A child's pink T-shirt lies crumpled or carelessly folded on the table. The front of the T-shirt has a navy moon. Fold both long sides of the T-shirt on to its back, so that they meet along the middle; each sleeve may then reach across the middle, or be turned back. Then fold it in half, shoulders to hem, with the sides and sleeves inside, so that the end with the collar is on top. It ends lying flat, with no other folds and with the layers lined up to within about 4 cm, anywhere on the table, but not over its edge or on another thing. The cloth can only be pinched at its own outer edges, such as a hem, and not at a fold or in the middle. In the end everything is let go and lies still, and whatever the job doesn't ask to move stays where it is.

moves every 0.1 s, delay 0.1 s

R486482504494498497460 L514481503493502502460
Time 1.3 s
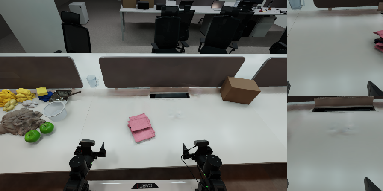C546 R573688335482531593598508517089 L434688334507529596600499493089

R472463509487496494460 L527462505487503503460
R468448513486497492463 L532447508486503505462
R471451513485499491483 L529451508483502506480
R471456510483498491494 L529456506481502507492
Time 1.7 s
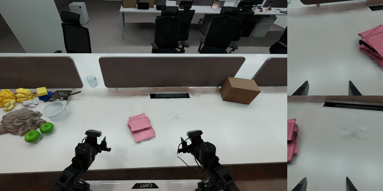C546 R561673337478546586597502524042 L446673336513544589599502485042

R470456509482497492500 L530456505480503507500
R469457508482496493500 L530457504480503506500
R469459508481496494500 L529458503480504506500
R469458507481497495500 L529457502480503505500
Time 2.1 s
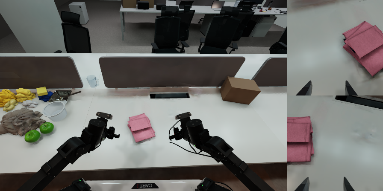C546 R549657341478564574595498530039 L457656340514563576598504479038

R469458505481497495500 L530457501480503504500
R478470502484498496500 L522470498484502503500
R487482499488499497500 L513483496488501502500
R497493496493500498500 L503495495493500502500
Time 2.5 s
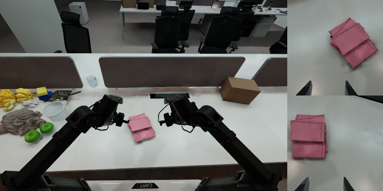C546 R535639346480580557594499535039 L470638343515579559596501473038

R501498496 L500500497497499501500
R502500496 L498501497
R501499498
hold
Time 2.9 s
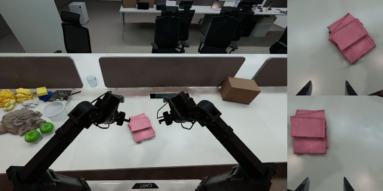C546 R535638345481582553594499534039 L471637342515582556596501473038

hold
hold
hold
hold
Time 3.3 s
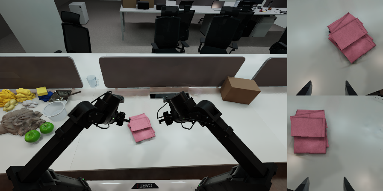C546 R535638345481582553594499534039 L470637342515582556596501474038

R501493492501496501500 L509507509501497500492
R501487485502491502500 L518515517503495500492
R501483481502488502500 L524521523504493500495
R501483481502487502500 L525521524505492499500
R501485481502487501500 L524520525505491498500
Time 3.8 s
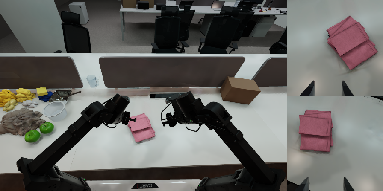C546 R536633340473580553590502543039 L477643348510581558598503479030

R501485480503487501500 L523520524505491497500
R501485480503487501500 L523522523505491497500
R501484481503487501500 L523522522506491497500
R500485481503487501500 L522522522506490497500
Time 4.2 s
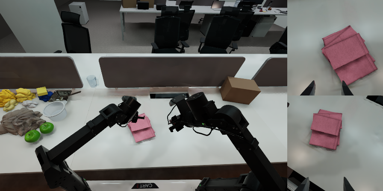C546 R537626333463577551583503556039 L485652356505578563599502490030

R500484480504487501500 L521522522506490497500
R501483479505486501500 L521523522506490497500
R501483479505486502500 L521524521506490496500
R499491486503490501500 L520525521507489496500
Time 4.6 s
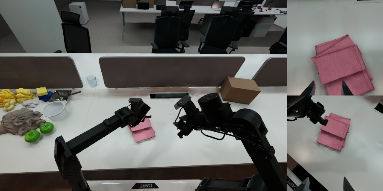C546 R539619325453573549573501568039 L493662364499574568600500501030

R498498495501495499500 L519525520507489496500
R498502501 L519525520507489496500
R499502501 L518525519507489495500
R499502501 L518524520507489495500
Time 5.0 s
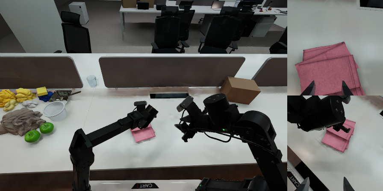C546 R539617323450572548569501572039 L500673371492569572599497514030

R499501501 L518523520508490494500
L517523517508490495500
L514520515507491495500
L511516512506492496500
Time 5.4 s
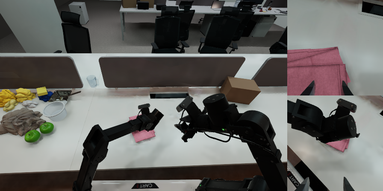C546 R538617323450572547569500573039 L506684377487564576596491525030

L508512511505494496500
L507509509505495497500
L504505506504496498500
L503504504503497498500
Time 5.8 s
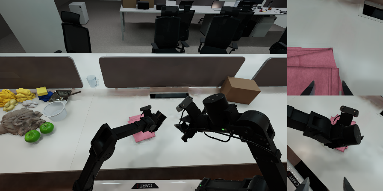C546 R538617323450572547569500573039 L510690381484561578594486531030

L503504504503497498500
L503504505503497499500
L503504504503497499500
L503504504503497499500
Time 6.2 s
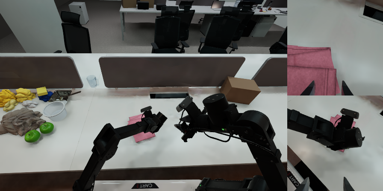C546 R538617323450572547569500573039 L511693382482559578593484533030

L503504504503498499500
L501502503
L500500502
hold
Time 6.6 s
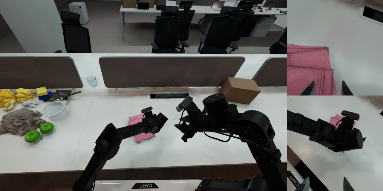C546 R538617323450572547569500573039 L512694383482558579592482534030

hold
hold
L500502501
L502505502
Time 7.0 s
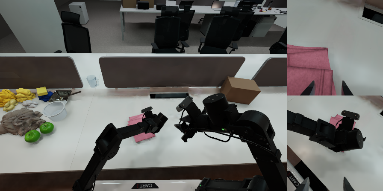C546 R538617323450572547569500573039 L512694383482558580592482534030

L503506501
L504504502
L505503502
L504503502
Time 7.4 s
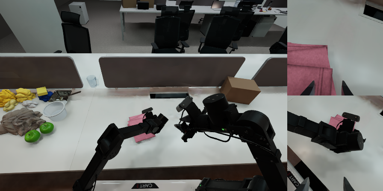C546 R538617323450572547569500573039 L513697384481558579592483535030

L502504501
L501505501
L501504501
L500506500
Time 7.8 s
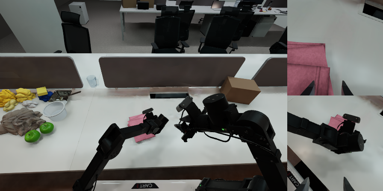C546 R538617323450572547569500573039 L514699384481557580592482534030

L500507500
L500505500
L499505500
L499506500
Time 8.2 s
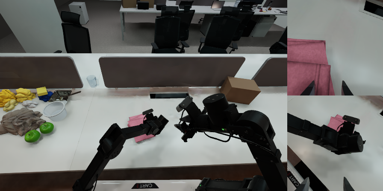C546 R538617323450572547569500573039 L514701384481557580592482534030

L500505500
L500506500
L499507500
L499506500
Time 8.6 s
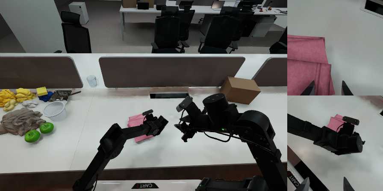C546 R538617323450572547569500573039 L514703384481557580592482535030

L499505500500499500469
L500503500500499500469
L500502500500500500483
L500501500500500500487
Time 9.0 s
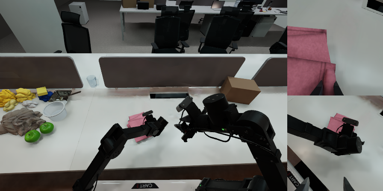C546 R538617323450572547569500573039 L513704384481557580592482535013

L500501500499500500487
L500501500499500500487
hold
hold
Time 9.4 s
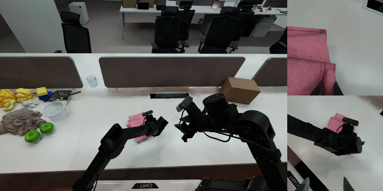C546 R538617323450572547569500573039 L514704384481557580592482535013

hold
hold
hold
hold
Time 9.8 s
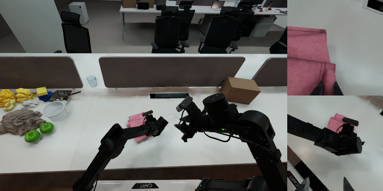C546 R538617323450572547569500573039 L513704384481557580592482535013

L493477500502503499490
L485454500504506498490
L480436503510507496490
L479432505514507495490
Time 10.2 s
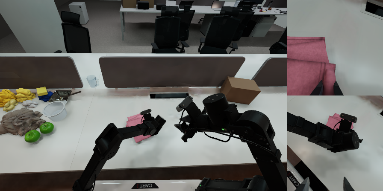C546 R538617323450572547569500573039 L509696383485556581593480531013

L475438503516507495490
L473440502517506494490
L474446504517506493490
L475453504516506493490
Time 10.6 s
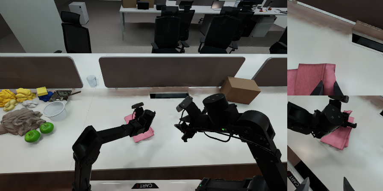C546 R538617323450572547569500573039 L499674383494541591593470520013

L471457503516507491490
L465455503518509489490
L467457503518509488490
L471462502516509489490
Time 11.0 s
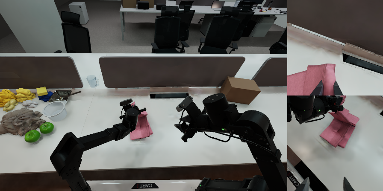C546 R538617323450572547569500573039 L488662383504526596591460507013

L475467501514509489490
L474468501513510488490
L474468501512510487490
L474467500511511486490
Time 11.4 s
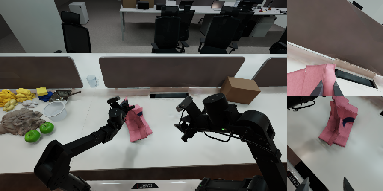C546 R538617323450572547569500573039 L474651385516508598584447490013

L475467499510512486490
L476466499509513486490
L472460499508515485490
L468455499507517484490
